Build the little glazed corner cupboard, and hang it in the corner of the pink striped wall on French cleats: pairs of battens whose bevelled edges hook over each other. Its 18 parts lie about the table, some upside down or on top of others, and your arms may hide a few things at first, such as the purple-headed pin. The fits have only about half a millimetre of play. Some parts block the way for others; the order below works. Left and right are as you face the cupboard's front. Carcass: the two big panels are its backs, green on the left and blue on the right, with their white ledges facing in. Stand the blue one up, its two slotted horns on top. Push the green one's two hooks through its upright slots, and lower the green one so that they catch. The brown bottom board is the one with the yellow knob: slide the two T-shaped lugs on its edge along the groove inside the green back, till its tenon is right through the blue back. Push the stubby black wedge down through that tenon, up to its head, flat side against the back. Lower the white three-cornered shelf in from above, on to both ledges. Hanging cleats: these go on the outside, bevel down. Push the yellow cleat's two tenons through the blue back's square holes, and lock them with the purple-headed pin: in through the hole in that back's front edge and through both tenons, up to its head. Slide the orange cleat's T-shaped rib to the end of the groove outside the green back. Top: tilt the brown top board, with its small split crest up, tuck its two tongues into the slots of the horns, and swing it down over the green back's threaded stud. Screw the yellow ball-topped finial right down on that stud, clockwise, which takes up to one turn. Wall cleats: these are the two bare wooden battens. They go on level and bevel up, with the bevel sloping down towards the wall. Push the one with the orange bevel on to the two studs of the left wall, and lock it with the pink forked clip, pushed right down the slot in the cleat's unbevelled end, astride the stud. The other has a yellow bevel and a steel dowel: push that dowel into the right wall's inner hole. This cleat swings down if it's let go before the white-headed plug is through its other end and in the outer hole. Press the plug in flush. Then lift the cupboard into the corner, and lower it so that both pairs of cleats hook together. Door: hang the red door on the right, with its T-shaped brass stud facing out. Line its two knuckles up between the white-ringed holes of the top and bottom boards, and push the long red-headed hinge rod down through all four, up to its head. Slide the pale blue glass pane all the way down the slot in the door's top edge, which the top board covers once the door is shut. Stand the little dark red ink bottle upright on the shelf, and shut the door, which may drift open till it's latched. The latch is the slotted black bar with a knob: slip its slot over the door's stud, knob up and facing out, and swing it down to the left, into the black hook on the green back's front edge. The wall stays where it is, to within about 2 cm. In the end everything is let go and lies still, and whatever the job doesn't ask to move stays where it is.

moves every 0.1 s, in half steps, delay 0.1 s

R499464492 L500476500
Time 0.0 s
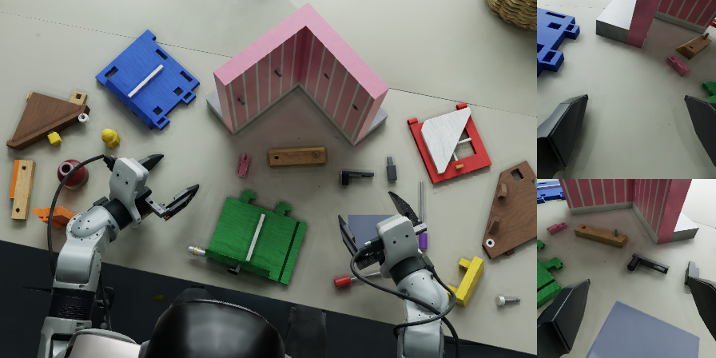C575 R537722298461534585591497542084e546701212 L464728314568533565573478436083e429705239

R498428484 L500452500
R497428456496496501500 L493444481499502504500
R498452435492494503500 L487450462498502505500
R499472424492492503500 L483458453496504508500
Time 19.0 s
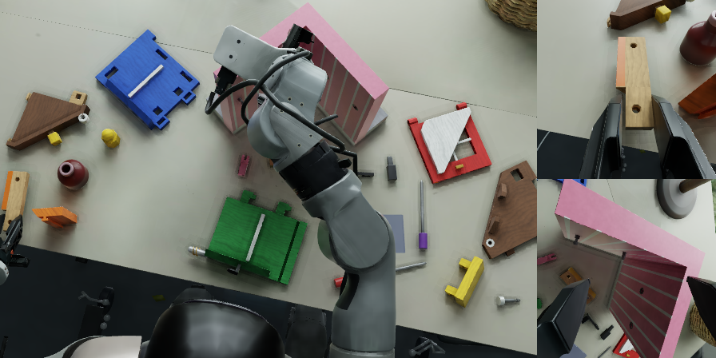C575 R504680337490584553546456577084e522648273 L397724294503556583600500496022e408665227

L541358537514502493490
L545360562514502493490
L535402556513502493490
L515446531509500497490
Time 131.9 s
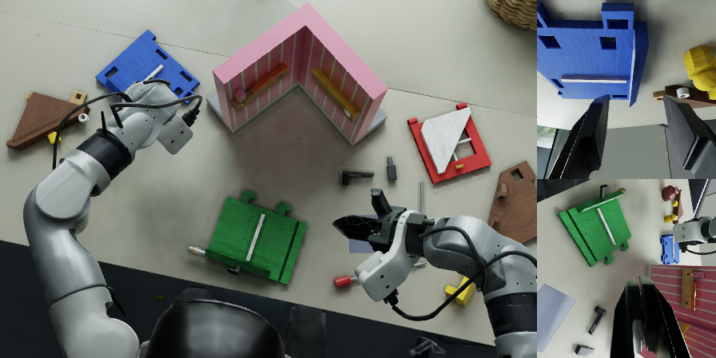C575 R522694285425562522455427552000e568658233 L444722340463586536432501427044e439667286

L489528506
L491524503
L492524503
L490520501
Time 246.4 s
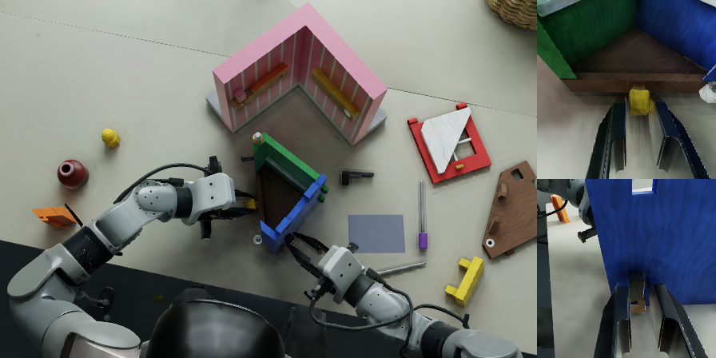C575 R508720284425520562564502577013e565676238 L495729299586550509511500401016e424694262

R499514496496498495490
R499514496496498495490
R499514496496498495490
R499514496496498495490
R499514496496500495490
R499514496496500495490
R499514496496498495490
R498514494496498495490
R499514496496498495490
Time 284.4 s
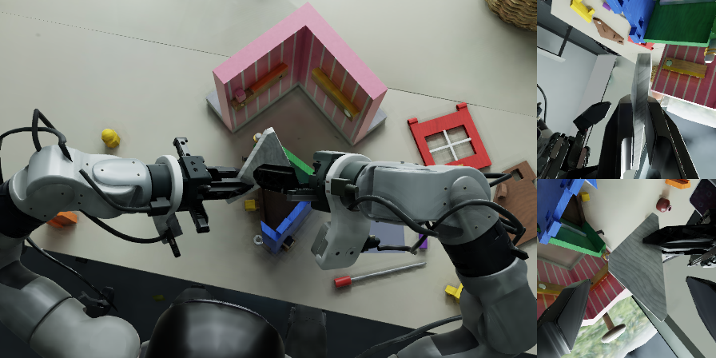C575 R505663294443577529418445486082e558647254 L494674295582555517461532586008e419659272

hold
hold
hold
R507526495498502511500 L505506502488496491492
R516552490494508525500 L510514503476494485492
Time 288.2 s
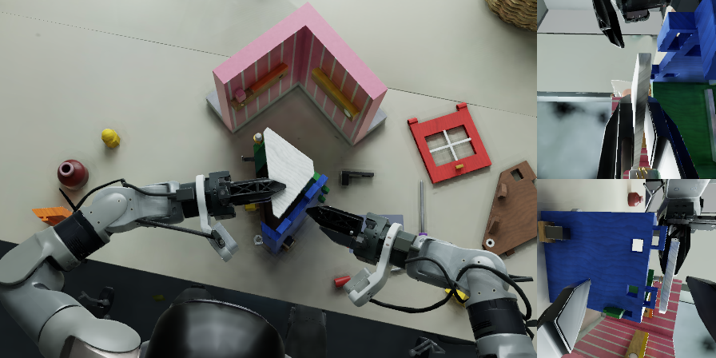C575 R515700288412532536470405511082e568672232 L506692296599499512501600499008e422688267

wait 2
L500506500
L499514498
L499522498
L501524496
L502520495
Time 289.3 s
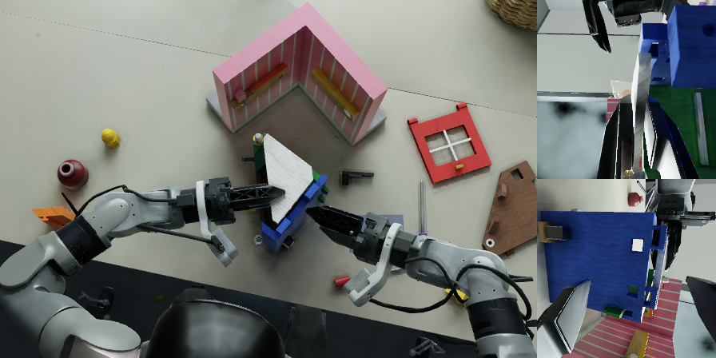C575 R515700288412532536470405511082e568672232 L506696294599499512502600499008e422689265

L493506487
L495502493
hold
hold
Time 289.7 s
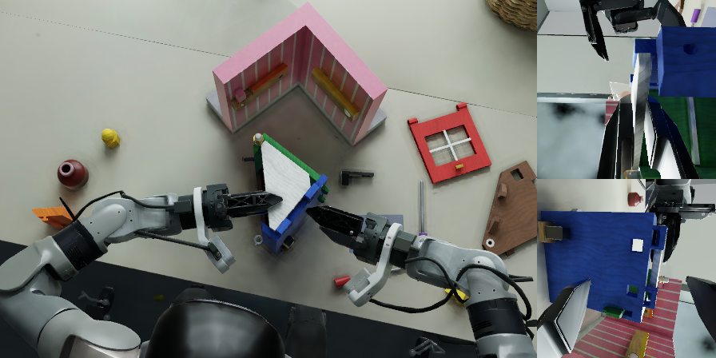C575 R515700288412532536470405511082e568672232 L505696293599499511501600499008e421689264

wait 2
L500504500
L501504502
L501504502
L501504502
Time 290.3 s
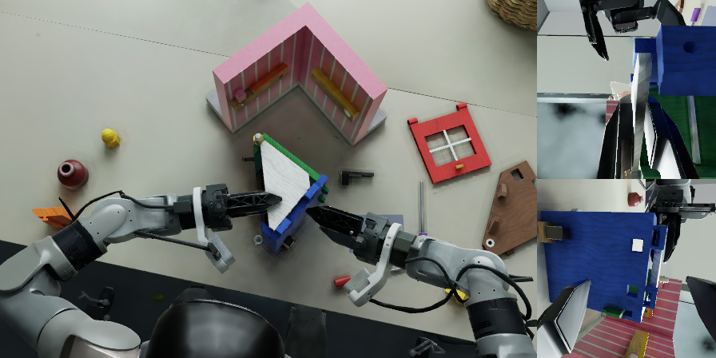C575 R515700288412532536470405511082e568672232 L505697293599499512501600499008e421689264

hold
hold
L502502499
L503502497
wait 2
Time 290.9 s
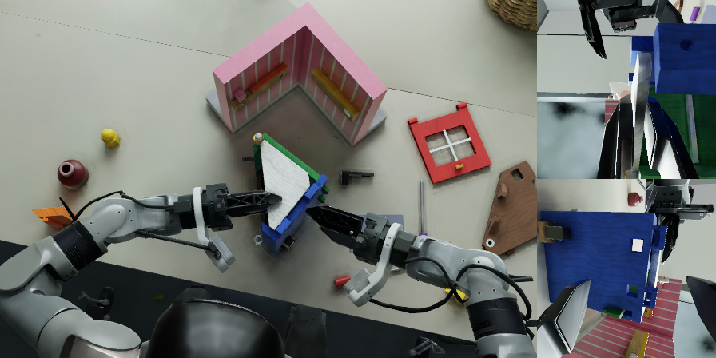C575 R515700288412532536470405511082e568672232 L505697293599499512501600499008e421689264

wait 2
L500502500
L499506503
L497508503
L497510503
L499512503
L499514503
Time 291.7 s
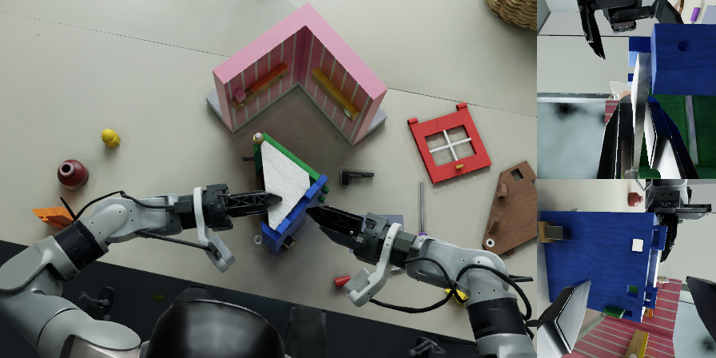C575 R515700288412532536470405511082e568672232 L505698293599499511501600499008e421690264

L499508503
L499504503
hold
hold
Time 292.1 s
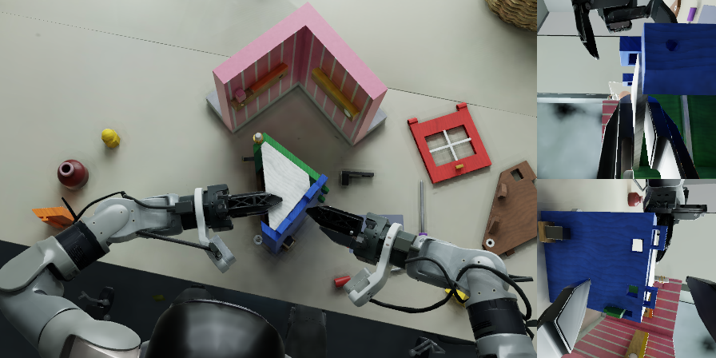C575 R515700288412532536470405511082e568672232 L505699293599499511501600499008e422690264

hold
L498514501
L498524501
L498532501
L500536500
L500536500
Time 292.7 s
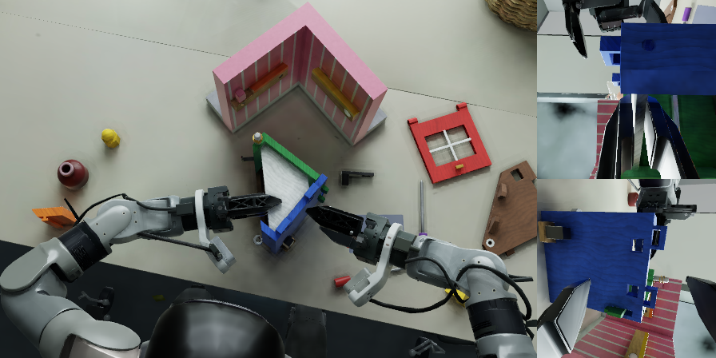C575 R515700288412532536470405511082e568672232 L505703293599499511501600499008e423692264

L500536500
L497526499
L497524499
L498522501
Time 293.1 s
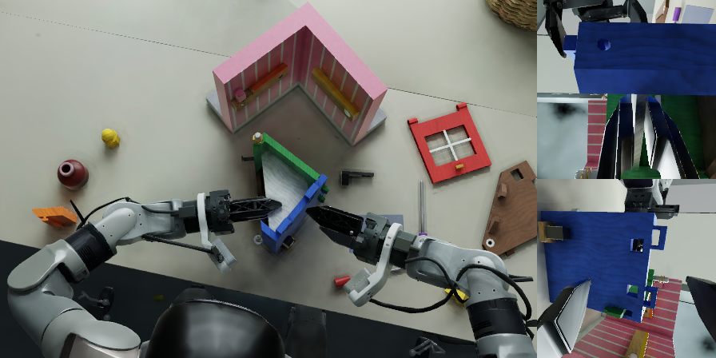C575 R515700288412532536470405511082e568672232 L505707293599499511501600499008e424693264

L500522500
L500516500
L500512500
L500514500
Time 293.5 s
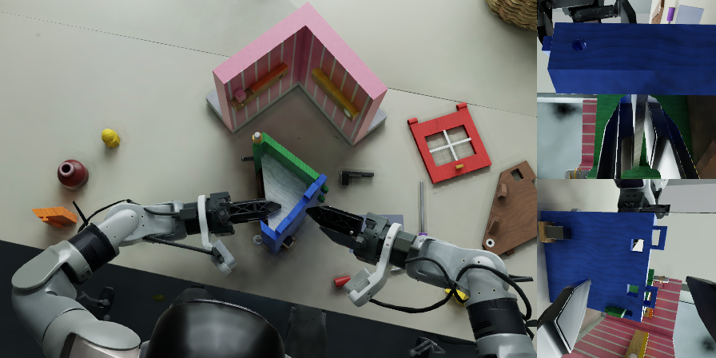C575 R515700288412532536470405511082e568672232 L505710293599499511501600499008e425694263

L500518500
L500518500
L500512500
L500506500
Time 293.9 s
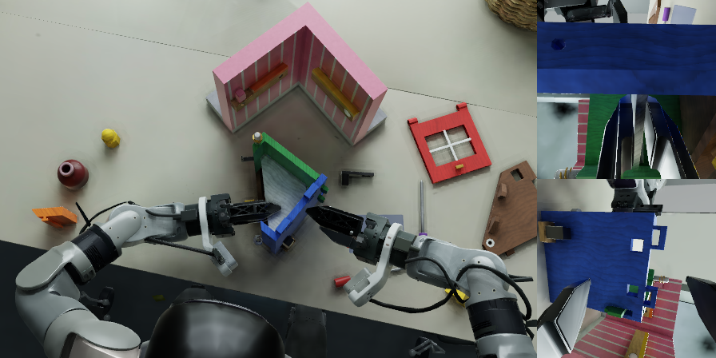C575 R515700288412532536470405511082e568672232 L505713293599498511502600499008e426695263

L500504500
L500504500
L500504500
L500504500
L500504500
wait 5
L498502501501500502535
L500502500501500502535
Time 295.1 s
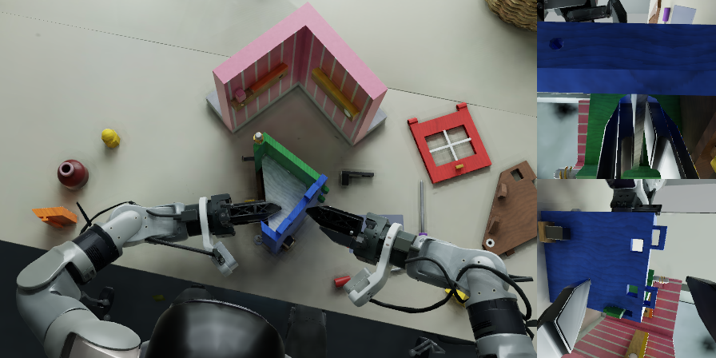C575 R515700288412532536470405511082e568672232 L505714293599499511501600499011e426695264

L499496498501500497527
L501492497501500496508
L501492497
L502494499
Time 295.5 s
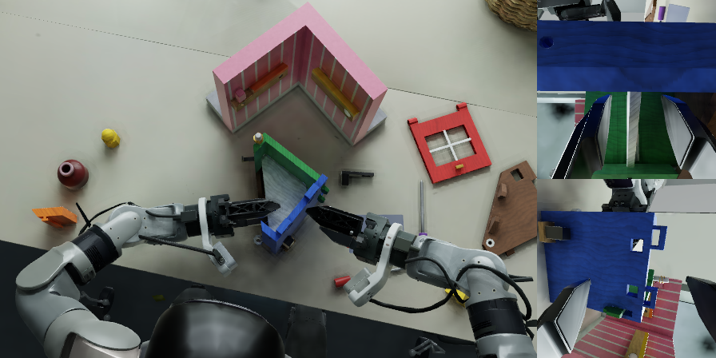C575 R515700288412532536470405511082e568672232 L505714293599500512500600499042e426695263

L500496500
hold
hold
L485498501
L472498499
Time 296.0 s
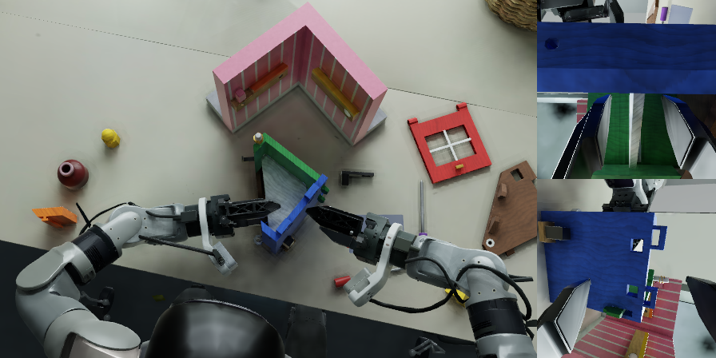C575 R515700288412532536470405511082e568672232 L505714293599499512501600499042e425695263

L465498497
L478498497
L482498498
L482500498
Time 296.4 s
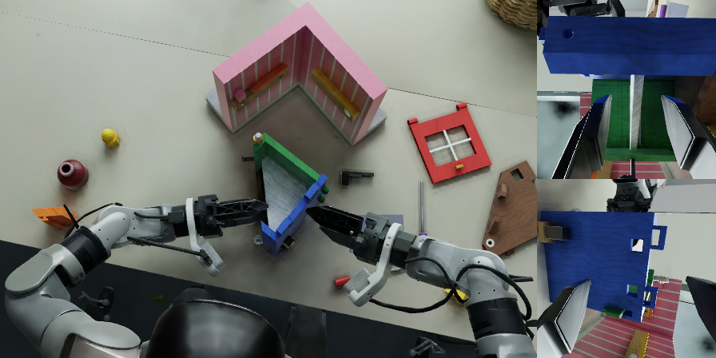C575 R515700288412532536470405511082e568672232 L500713293599499512501600500042e423693262

L478502499
L480502498
L480502498
L480504498
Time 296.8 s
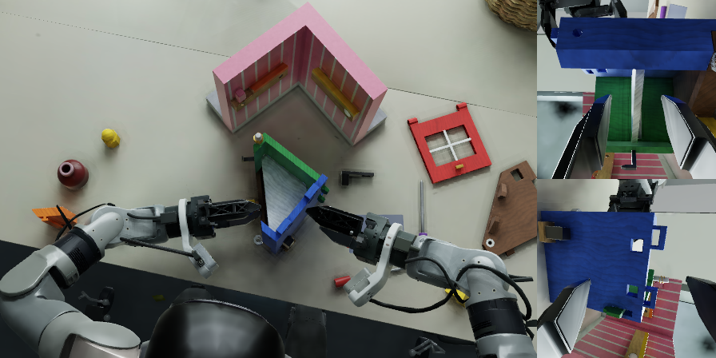C575 R515700288412532536470405511082e568672232 L497713293599498512502600500042e422692262

L485504499
L490504501
L494502502
L494504502
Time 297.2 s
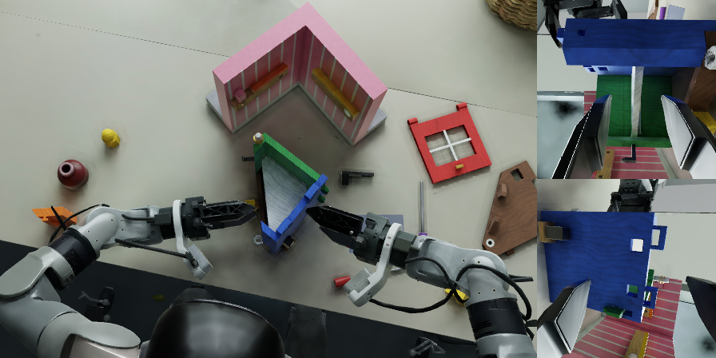C575 R515700288412532536470405511082e568672232 L495713292599498512502600500042e421691261

L496502501
L496502501
hold
hold
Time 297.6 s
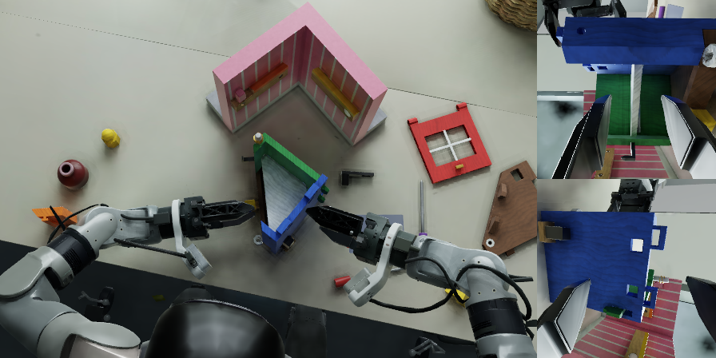C575 R515700288412532536470405511082e568671232 L495713292599499512501600500042e420691261

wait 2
R529494492491508499500
R557488482481516500500
R561484481479518501500
R560484483478518504500
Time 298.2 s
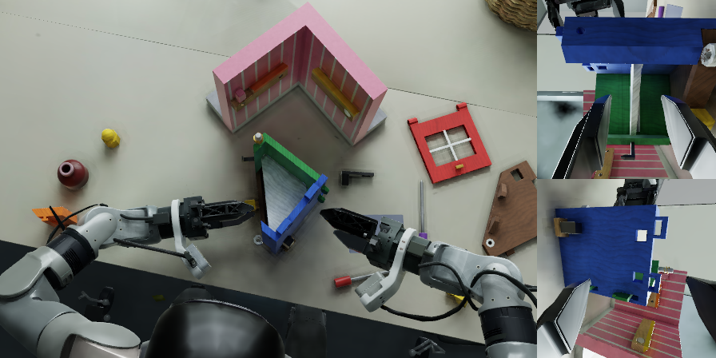C575 R523699286416536540470407521082e568666229 L495713292599499512501600500042e420691261

R565486481475522502500
R558492484477518502500
R560496483477520502500
R566500483473524503500
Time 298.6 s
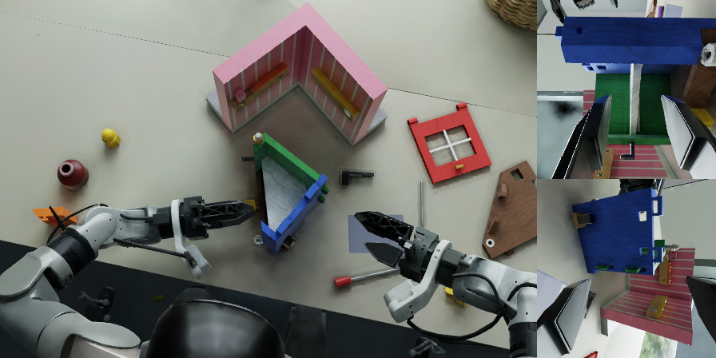C575 R532697283420541543472410534082e569661226 L495713292599499512501600500042e420691261

R557500486479520501500
R558504484477522502500
R565508481474524499500
R579512478468530499500
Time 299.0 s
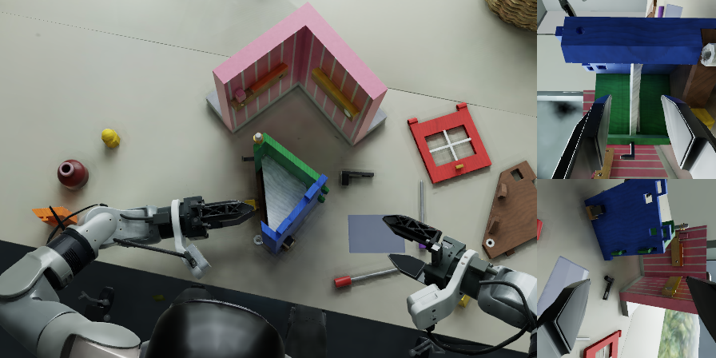C575 R543697280426549547478417551082e568658225 L495713292599499512501600500042e420691261

R577516479468532499500
R575520478466532499500
R574524476466532499500
R570526477468532499500
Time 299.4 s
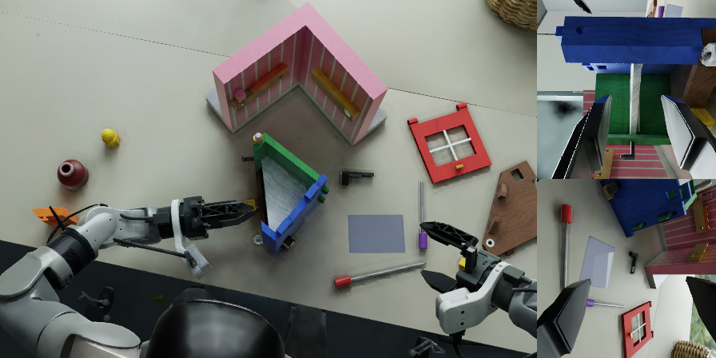C575 R554700277434558548486427567082e568657224 L495713292599499512501600500042e420691261

R568530476468532499500
R565532479466534499500
R563534480466534499500
R559536481465534497500
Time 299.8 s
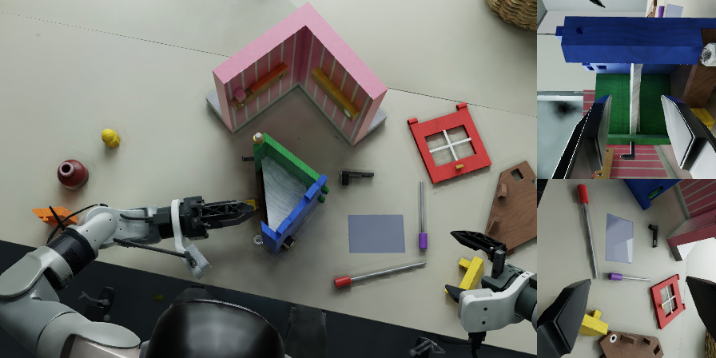C575 R566705273444568547501444583082e568658225 L495713292599499512501600500042e420691261

R555538481465534497500
R552538479465534497500
R550538480465532497500
R546538480465532497500
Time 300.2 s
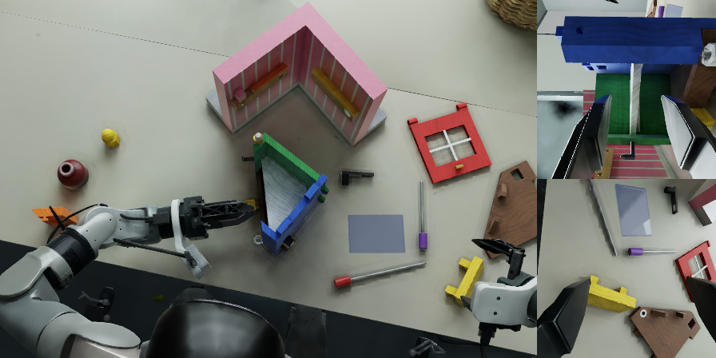C575 R573711271452577542516461591082e568659225 L495713292599499512501600500042e420691261

R542538481464532496500
R537536478464532496500
R532534478464530496500
R526526478473522497500
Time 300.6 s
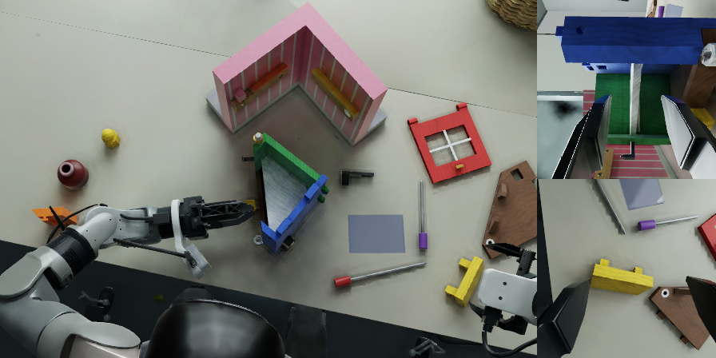C575 R578716269459584536530475592082e568659226 L495713292599499512501600500042e420691261

R523522481475520496500
R519520483478518497500
R517522483476518498500
R516518484480514497500
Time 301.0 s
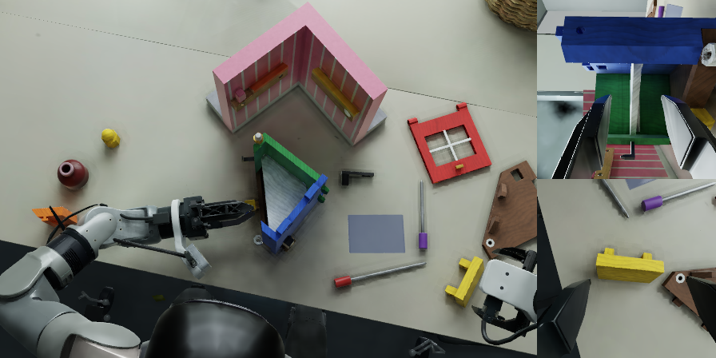C575 R581719268463589528541488590082e568659226 L495713292599499512501600500042e420691261

R514518485480516497500
R513518483476518498500
R515518482473520497500
R512512485482514496500
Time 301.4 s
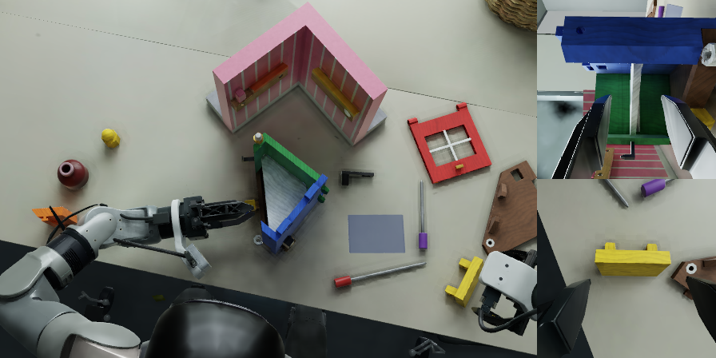C575 R582721267466591523548496588082e568659227 L495713292599499512501600500042e420691261

R510510486489508498500
R506506487495502498500
R509504490
R507502491
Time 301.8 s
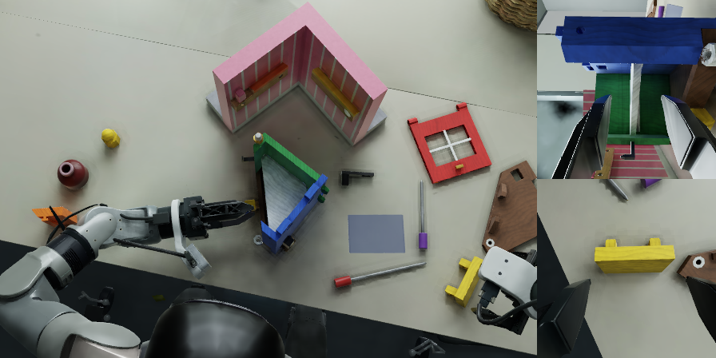C575 R582722266467592520551500586082e568659227 L495713292599499512501600500042e420691261

R509502490
R507502491
R504502494
R501502496
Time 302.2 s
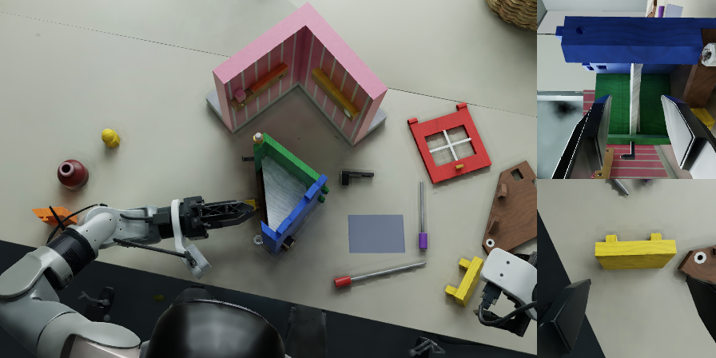C575 R583723265468593519552500586082e568659227 L495713292599499512501600500042e420691261

hold
hold
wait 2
R495514504
R492526507
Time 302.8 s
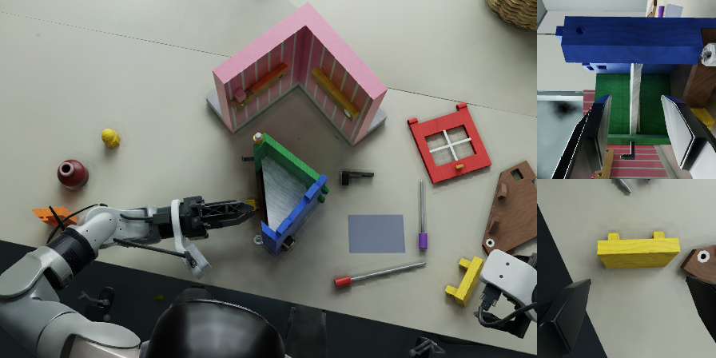C575 R583723265468593518551501586082e568659228 L495713292599499512501600500042e420691261

R490530508
R490526508497500499500
R492522507
R491520505
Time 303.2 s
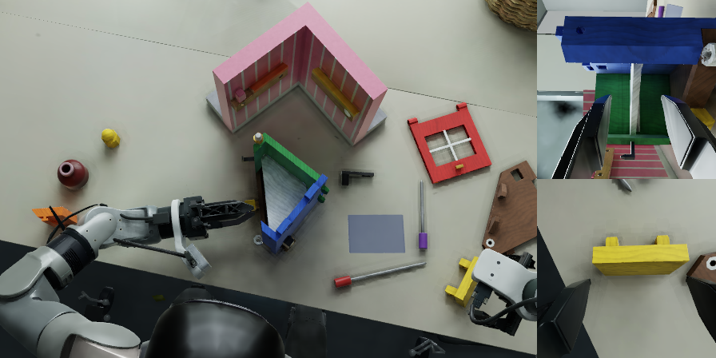C575 R582727266468593518551501586082e569661228 L495713292599499512501600500042e420691261

R492516507
R493516505
R495512504
R495514504
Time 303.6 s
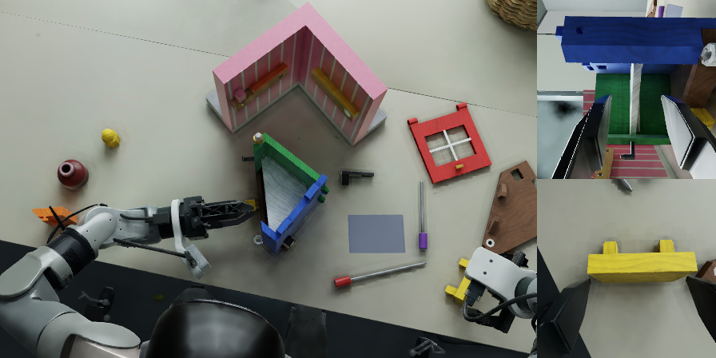C575 R581730266468593517551501586082e569662229 L495713292599499512501600500042e420691261

R495514504
R497512503
R498506501
R499504503
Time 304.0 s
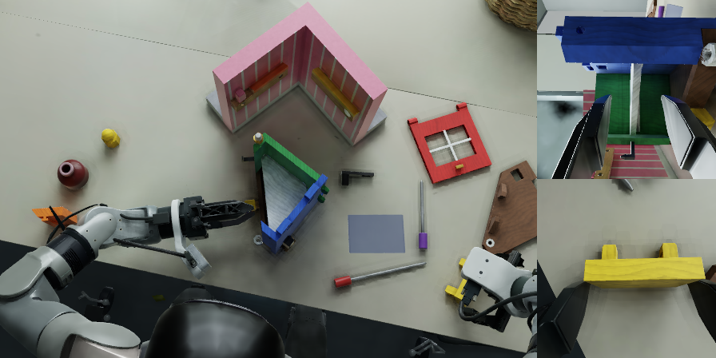C575 R580732267468593517551501586082e569663229 L495713292599499512501600500042e420691261

hold
hold
R498502501500500500460
R498502501500500500460
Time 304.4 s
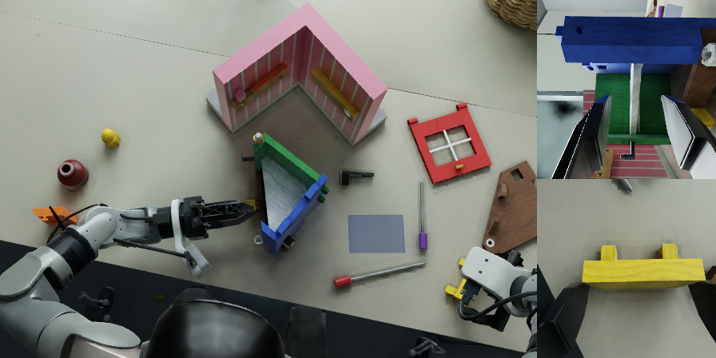C575 R580732267469593517551501586072e569663230 L495713293599499512501600500042e420691261

R498502501500500500460
R498502501500500500460
R498500501500500500460
hold
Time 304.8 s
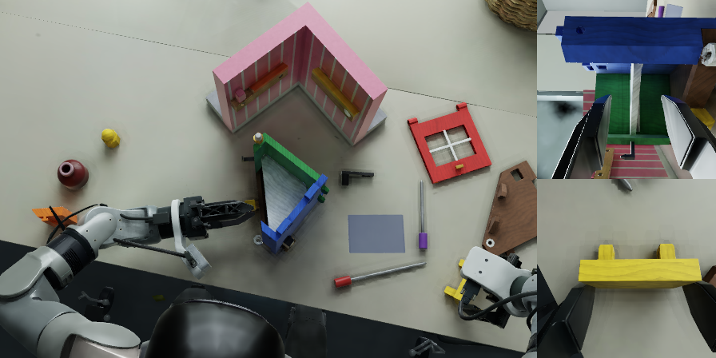C575 R580732267469593517551501586072e569663230 L495713293599499512501600500042e420691261

hold
hold
hold
L498496507507502513500
L496494514516504526500
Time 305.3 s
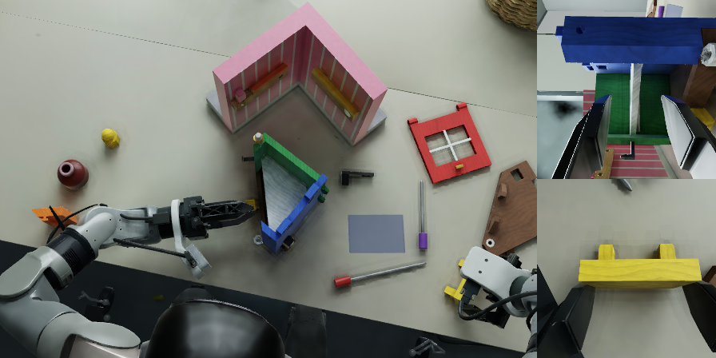C575 R580732267469593517552501586072e569663230 L495714293599500512500600500042e420690261

L497486516523504534500
L500484513523504534500
L500484511523504534500
L498484511523506534500
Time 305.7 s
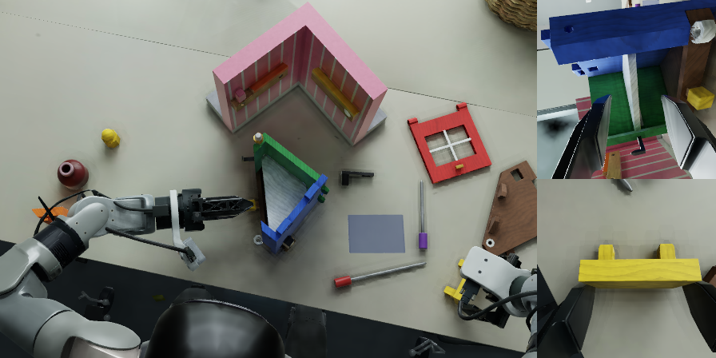C575 R580732267469593517551501586072e569663230 L494713294598520510479597511042e418685263

L495484510523506534500
L493486511523506534500
L493486509523506534500
L493486509523506534500
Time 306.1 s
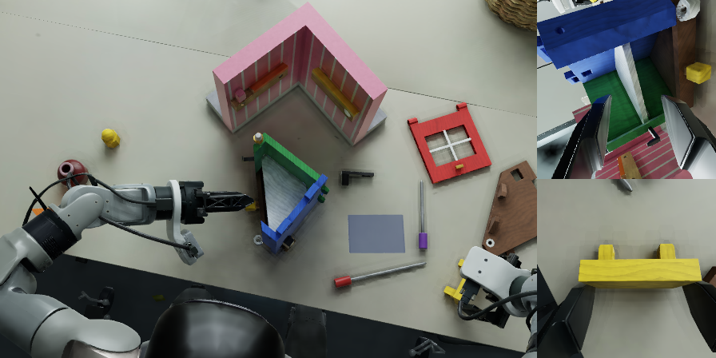C575 R580732267469593517551501586072e569663230 L492711297590541510457586527042e417679265

L493486509523504536500
L493486509523504536500
L493486511522504537500
L492488513522506537500
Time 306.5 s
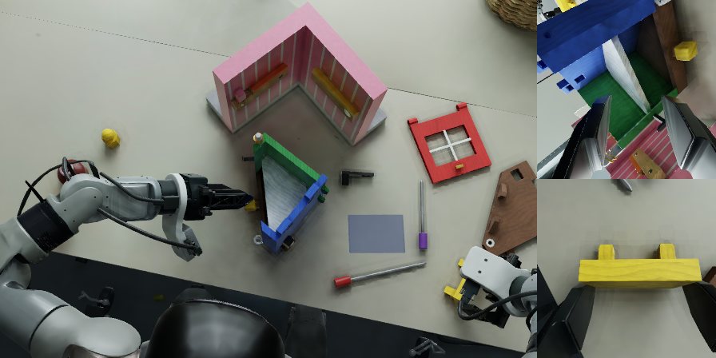C575 R580732267469593517551501586072e569663230 L491709298581557514443573538042e417674268

L495490515522506537500
L494494513520504538500
L497494516520504538500
L498494520520504538500
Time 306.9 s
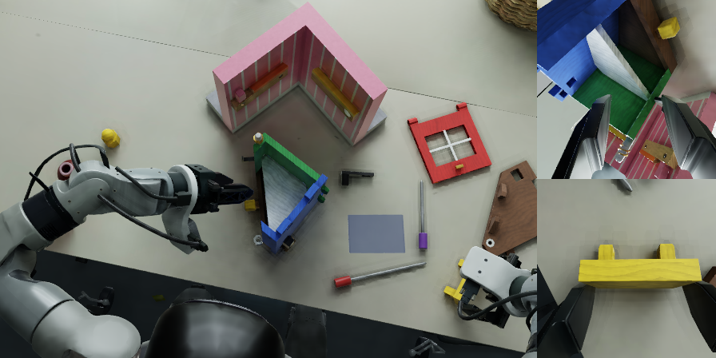C575 R580732267469593517551501586072e569663230 L490706301566572521429549550042e420670273

L502492525520504538500
L500494530520504538500
L503494533520502538500
L503496533518502534500
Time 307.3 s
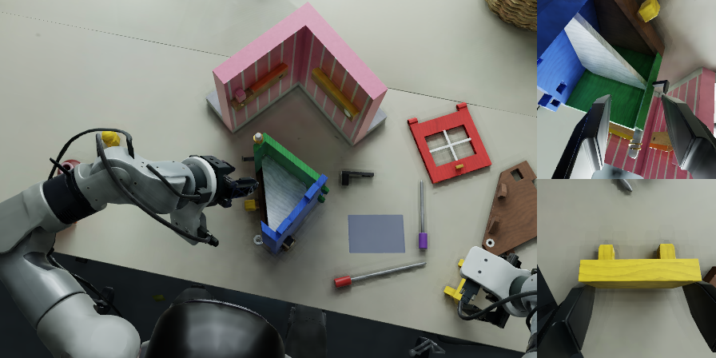C575 R580732267469593517551501586072e569663230 L491704304552581528424529558042e426668278

L503496527513500525500
L500498525511500519500
L504496522510500516500
L506494523509500514500
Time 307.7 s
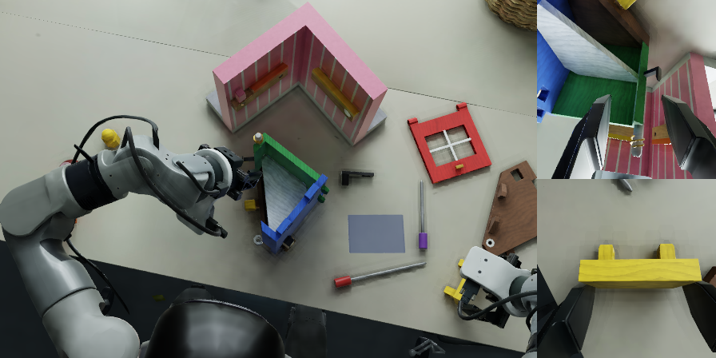C575 R580732267469593517551501586072e569663230 L492703308539585534422512562042e433666283

L506492523509498514500
L506492523508498512500
L507492521508500512500
L504494518507500508500
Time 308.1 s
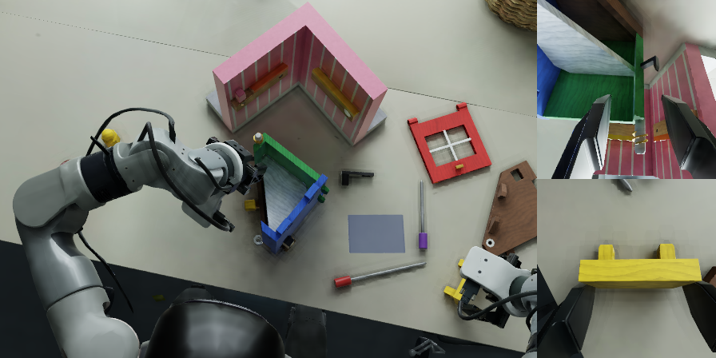C575 R580732267469593517551501586072e569663230 L493703311534587537422505562042e436664285

L502494512506500504500
L500494511
L501494510
L501492510
